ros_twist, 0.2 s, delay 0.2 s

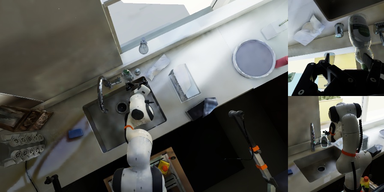R 659 -258 192, 68 -27 -68, 38 92 1, 86. Camera 384 -181 1332, 13 -6 -99, -44 -90 0

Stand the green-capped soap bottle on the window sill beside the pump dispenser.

twist: {linear: {x: 0.009, y: 0.074, z: -0.004}, angular: {x: 0.01, y: 0.00, z: 0.02}}
gripper: {position: 0.086}
